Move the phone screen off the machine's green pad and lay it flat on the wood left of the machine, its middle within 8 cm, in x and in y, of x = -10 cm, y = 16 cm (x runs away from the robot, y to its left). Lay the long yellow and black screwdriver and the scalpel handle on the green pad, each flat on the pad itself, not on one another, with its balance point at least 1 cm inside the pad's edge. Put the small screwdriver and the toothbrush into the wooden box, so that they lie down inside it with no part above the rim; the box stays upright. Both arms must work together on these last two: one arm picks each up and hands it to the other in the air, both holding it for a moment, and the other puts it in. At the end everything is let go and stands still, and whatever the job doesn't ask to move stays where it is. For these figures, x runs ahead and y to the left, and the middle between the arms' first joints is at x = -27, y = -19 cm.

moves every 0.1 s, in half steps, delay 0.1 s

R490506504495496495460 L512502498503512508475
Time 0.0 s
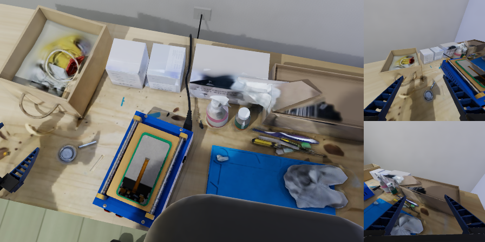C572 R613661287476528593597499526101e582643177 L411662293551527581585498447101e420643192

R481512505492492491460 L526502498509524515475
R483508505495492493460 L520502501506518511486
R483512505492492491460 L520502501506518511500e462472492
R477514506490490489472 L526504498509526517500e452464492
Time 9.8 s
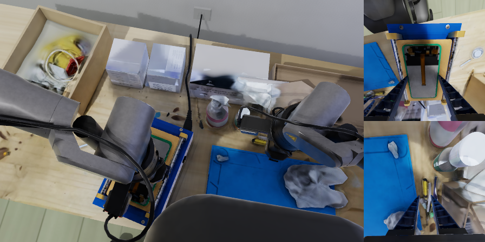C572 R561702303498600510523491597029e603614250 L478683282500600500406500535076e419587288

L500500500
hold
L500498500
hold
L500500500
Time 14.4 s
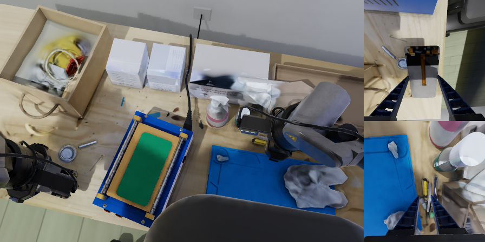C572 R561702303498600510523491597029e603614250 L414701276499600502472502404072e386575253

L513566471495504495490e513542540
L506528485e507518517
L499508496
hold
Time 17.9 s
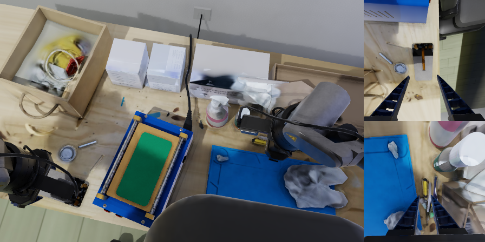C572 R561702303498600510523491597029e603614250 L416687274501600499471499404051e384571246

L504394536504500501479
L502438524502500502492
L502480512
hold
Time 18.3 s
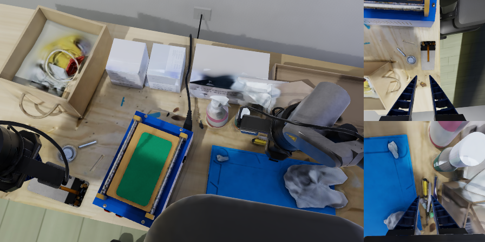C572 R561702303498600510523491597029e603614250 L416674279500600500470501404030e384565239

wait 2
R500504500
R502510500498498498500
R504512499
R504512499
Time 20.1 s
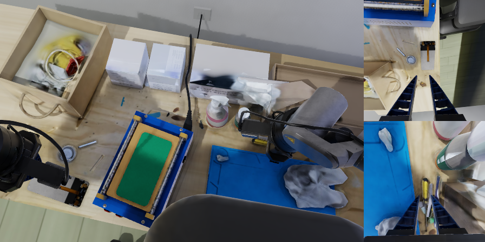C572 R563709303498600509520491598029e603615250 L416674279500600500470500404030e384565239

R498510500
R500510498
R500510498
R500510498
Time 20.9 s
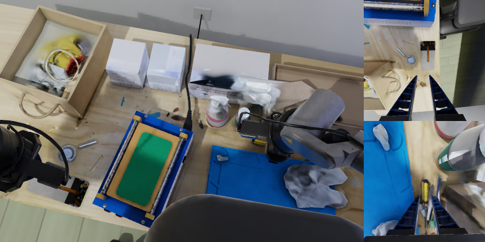C572 R563711303498600509520491598029e602616251 L416674279500600500470500404030e384565239

R500498500
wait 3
R500500498500500500471
R500500498500500500472
R500500500500500500485
R500500500500500500485
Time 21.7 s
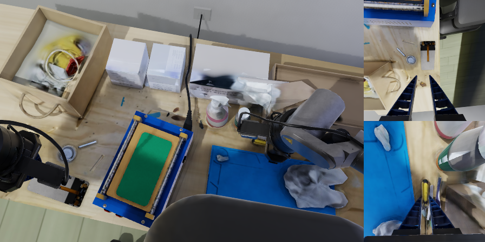C572 R562711303498600509520491598016e602616251 L416674279500600500470500404030e384565239

R500500500500500500485
R502492500
R502486498
R500462498
R497440496
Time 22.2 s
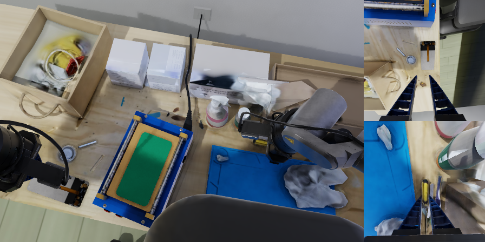C572 R563706302498600509520492598016e603614250 L416674279500600500470500404030e384565239

R498458502
R499486504
hold
hold
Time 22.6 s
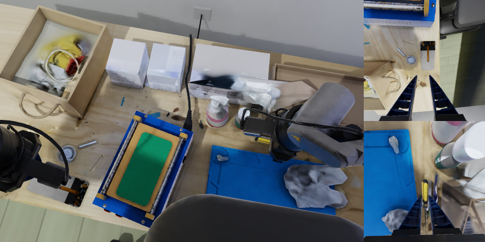C572 R563702302498600509520491598016e606610250 L416674279500600500470500404030e384565239

R494454491500486500490
R488408480500470500490
R483384485504464501490
R481386483504464501490
R471394483504464501490
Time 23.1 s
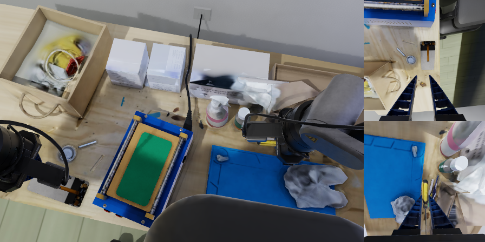C572 R560682297495600508496492600016e609601249 L416674279500600500470500404030e384565239

R461402482504462501490e502432512
R444418481502460500490e490438522
R438430482504462499490
R430452483504466501490
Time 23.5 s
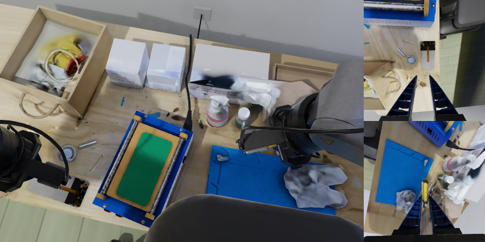C572 R548664292492599508467490594016e607590253 L416674279500600500470500404030e384565239

R431468485502470500490
R433476485500472500490e464470539
R431484487502474502490e460466537
R431492489502476500490
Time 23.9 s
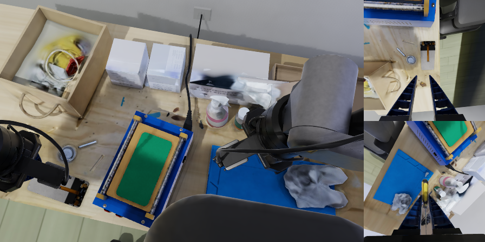C572 R534660289491599507449489586016e600587260 L416674279500600500470500404030e384565239

R426496484500476500490
R452498490500484500490
R452500492502484500490e462470525
R439500490502480500490e448464531
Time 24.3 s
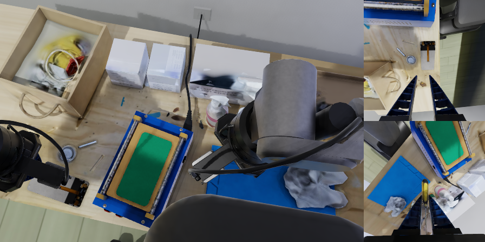C572 R522660286490599506438489578016e592584267 L416674279500600500470500404030e384565239

R429498490502478500490
R452498494500486500490
R452500490500484500490
R438500490500480500490e443474522
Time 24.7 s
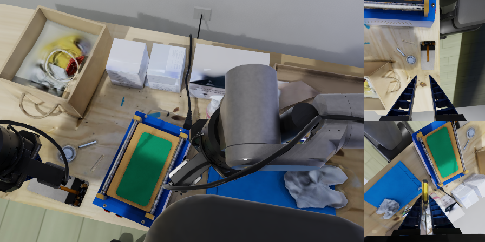C572 R513660284489599505430489571016e583581271 L416674279500600500470500404030e384565239

R427500486500476500490e431468522
R455498495504486499490
R452500492502486500490
R439500490500480500490
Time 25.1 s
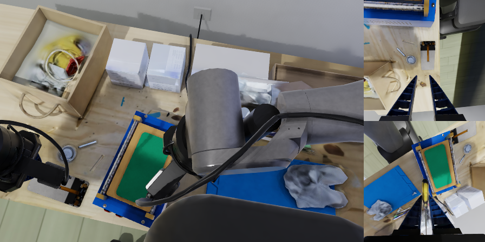C572 R501660282488599504422488561016e572577275 L416674279500600500470500404030e384565239

R427500486500478500490e429488512
R450498492502486500490e452480504
R452504494502484500490
R439508490500478500490
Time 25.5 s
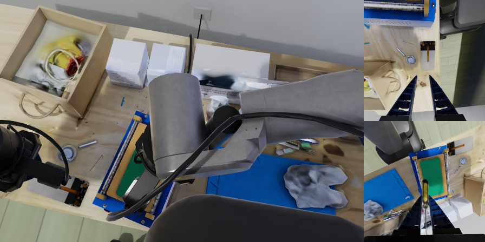C572 R489660280488599503414488550016e561577276 L416674279500600500470500404030e384565239

R426510484500476502490
R454504492500486502490
R464522494500490500490
R457544495500490500490e453514498
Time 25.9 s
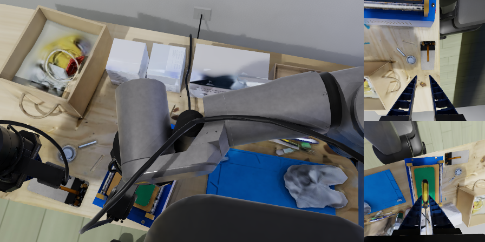C572 R479662278487599501409488539016e551579277 L416674279500600500470500404030e384565239

R454554490500490500490e447520497
R475550498
R488546500
R494542499
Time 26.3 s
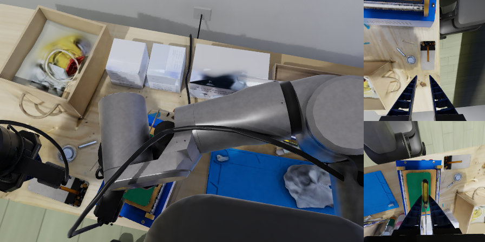C572 R473672277487599501407488535016e544583277 L416674279500600500470500404030e384565239

R494534499
R496528499
R496522501
R496518499
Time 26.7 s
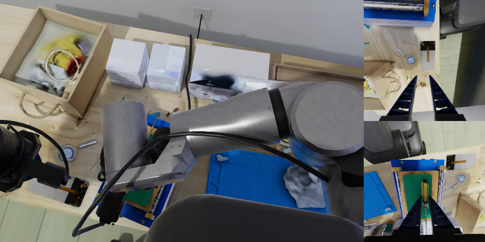C572 R472678277487599501407488535016e542586277 L416674279500600500470500404030e384565239

R496514501
R498512500
R498510500
R498510500
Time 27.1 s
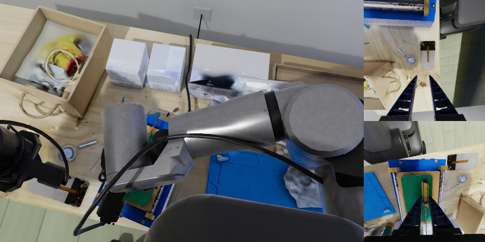C572 R472680277487599501407488535016e542588276 L416674279500600500470500404030e384565239

R498512500
R498512500
R498506498500498500514
R498502500500500500510
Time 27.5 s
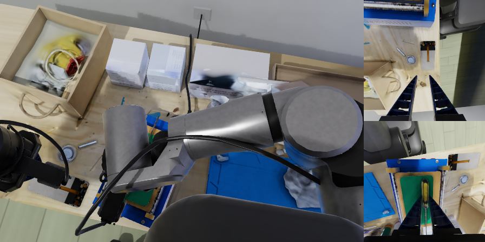C572 R472682277487599501407488534017e541589276 L416674279500600500470500404030e384565239

R498502500500500500507
hold
hold
hold
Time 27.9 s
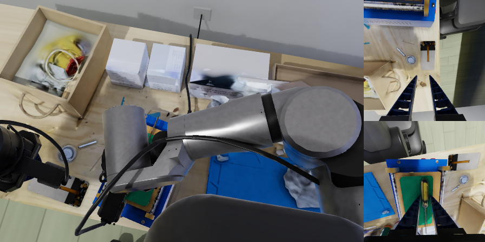C572 R471682277488599501407488534025e542588276 L416674279500600500470500404030e384565239

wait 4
R500488500
R500476500
R513444504500504502500
R528422508502508502500
R549450514504516501500
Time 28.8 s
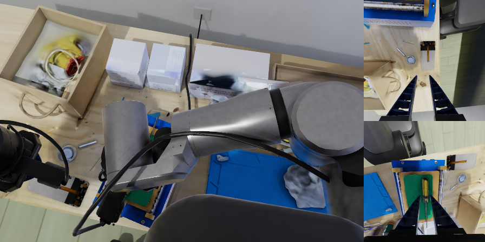C572 R474673277487599501408488537025e546585277 L416674279500600500470500404030e384565239

R563488514502520502500
R569506515502522502500
R569508515502522502500
R571510512502522500500e568512497
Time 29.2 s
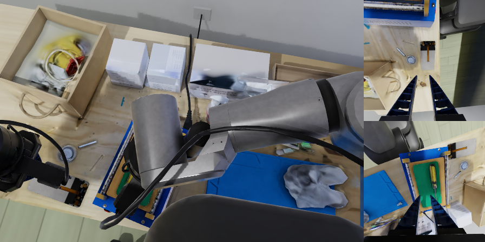C572 R489672281487599506416485553025e560581277 L416674279500600500470500404030e384565239

R573510512502522500500e570516494
R569510511500522502500
R571510512502522502500
R573510512502522502500
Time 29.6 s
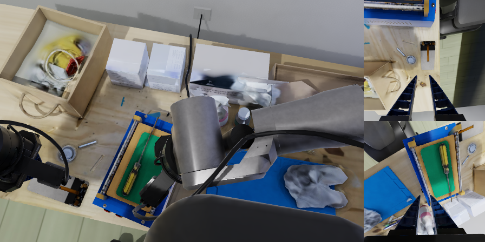C572 R503674284487599510426483565025e573582275 L416674279500600500470500404030e384565239

R573510510500522502500
R573510514500524502500
R571510512502522500500
R571510512502522500500e562516471
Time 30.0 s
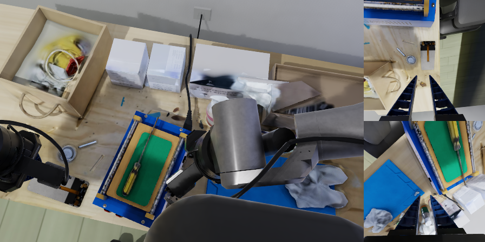C572 R516676287488598513436482575025e584583270 L416674279500600500470500404030e384565239

R571510510502522502500e563520467
R571510510502524502500
R569510511502524502500
R571512512500524502500
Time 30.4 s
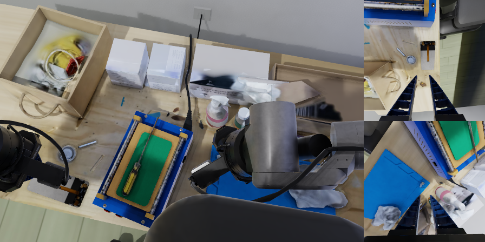C572 R532678290489598517452480585025e597584263 L416674279500600500470500404030e384565239

R573512512500522502500
R573510514502522502500
R573510512502524500500
R571510510502524500500e539510457
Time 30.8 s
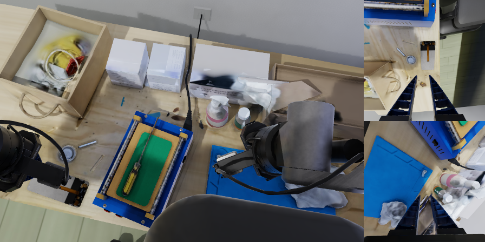C572 R545680293491598520464478591025e605585256 L416674279500600500470500404030e384565239

R571510512502524502500e539512455
R573510514502524502500
R571510514502524502500
R570514517502524502500
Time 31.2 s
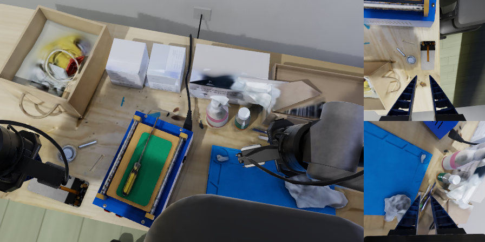C572 R560683296494597523482476595025e612586247 L416674279500600500470500404030e384565239

R572520518502526500500
R568522517502526500500
R560532518502524502500
R554542521502526502500e506530489
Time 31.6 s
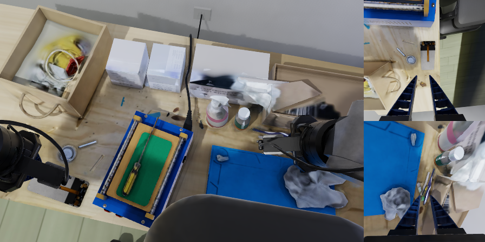C572 R571687300497597526497474597025e615587243 L416674279500600500470500404030e384565239

R550544518502524500500e503532493
R524526510500514500500
R514522510500510502500
R512526512502510502500
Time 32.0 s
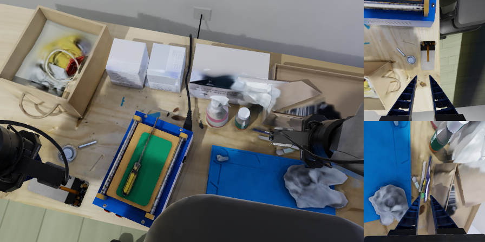C572 R579695303500596527510473596025e615592243 L416674279500600500470500404030e384565239

R514528512502510500500
R509524507500508500500
R509518507500508500500
R507514505500506500500
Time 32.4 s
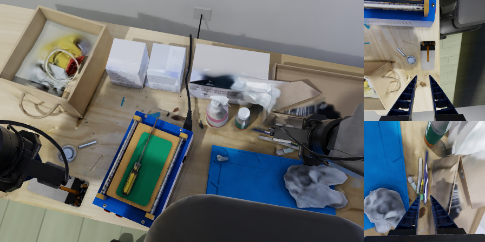C572 R581699305501596528515472595025e614594244 L416674279500600500470500404030e384565239

R505512505500504500500
R505510505500504502500
R505508503
R505508503500504500500
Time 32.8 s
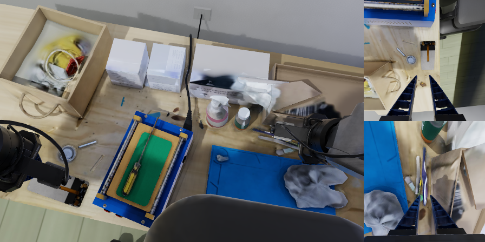C572 R582701306501596528518472594025e613596244 L416674279500600500470500404030e384565239

R505510503
R502506502500504500500
hold
hold
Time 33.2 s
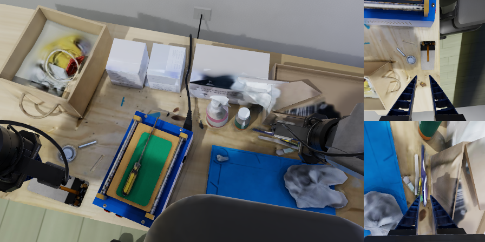C572 R582702306502596528520472594025e613597245 L416674279500600500470500404030e384565239

hold
hold
R503516506
R506534511
R506534509
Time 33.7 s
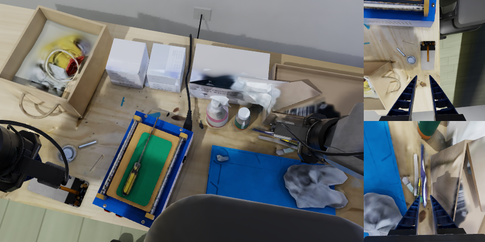C572 R583705308502596528520472594025e612598245 L416674279500600500470500404030e384565239

R503526504
R501518504
R502516502
R502510502
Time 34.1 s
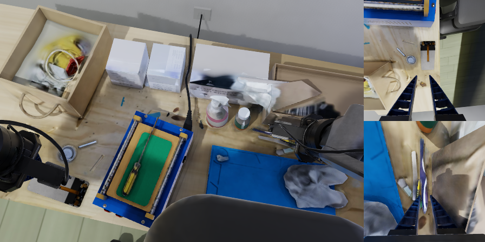C572 R583710308502596528520472594025e611601247 L416674279500600500470500404030e384565239

R500506502
R500504502500500500475
R500502500500500500475
R502502500500500500484
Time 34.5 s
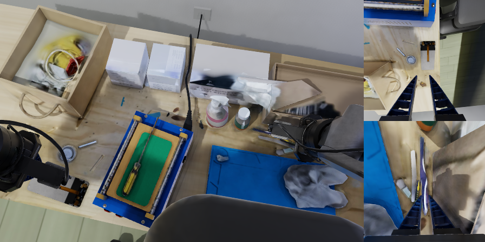C572 R583710309502596528520472594017e611601247 L416674279500600500470500404030e384565239

R502502500500500500484
R502502500500500500484
R501494496
R501486494
R501444484
R500406476
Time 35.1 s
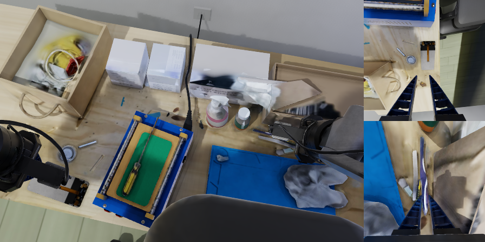C572 R583706306502596527520473594017e612598245 L416674279500600500470500404030e384565239

R496388478
R496388476e527446455
R496388476e524450451
R498390474
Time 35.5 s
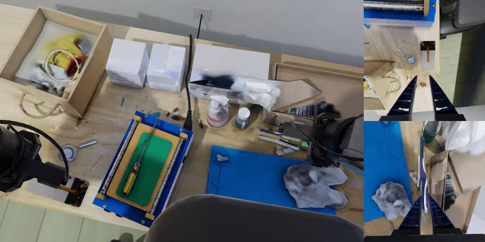C572 R582684300502596527520473594017e618586237 L416674279500600500470500404030e384565239

R498390474
R498388478
R498432490
R500474502
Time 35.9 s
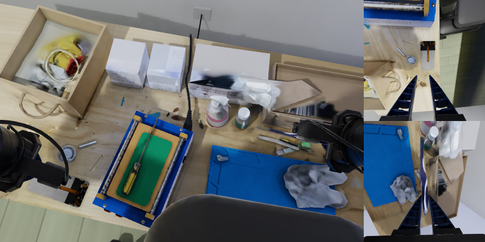C572 R582665296502596528520472594017e620578230 L416674279500600500470500404030e384565239

hold
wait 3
R494500499498502502490e498500502
R473504498496510513490e497504509
R447510497492522526490e495506517
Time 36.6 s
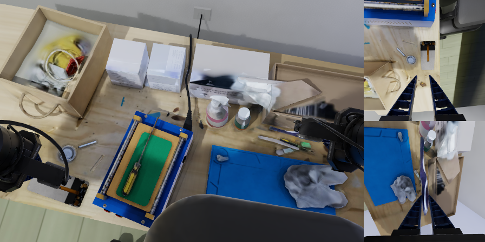C572 R578665295497597526528476593017e620577230 L416674279500600500470500404030e384565239

R424510497488534537490e494510523
R406508496483542543490e491512530
R388500499478548548490e488514535
R379490502470554554490e484514539
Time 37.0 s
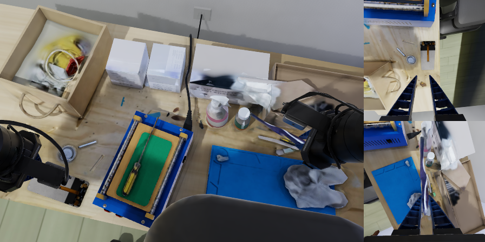C572 R560666293475595518557499582017e618579235 L416674279500600500470500404030e384565239

R374478509467558554490e482514539
R377468515462562553490e482514539
R379460518460560551490e480512538
R393456524457556548490e480510536
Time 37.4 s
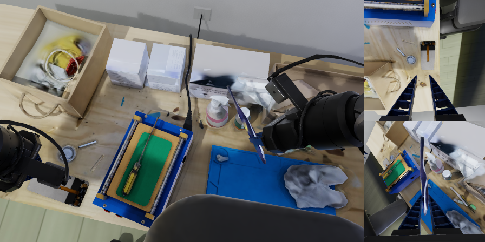C572 R534659296445583511578546543017e615581243 L416674279500600500470500404030e384565239

R405454528459552543490e479510534
R422456531462546537490e483510529
R438462527466536528490e484508525
R455472524475528520490e487506518
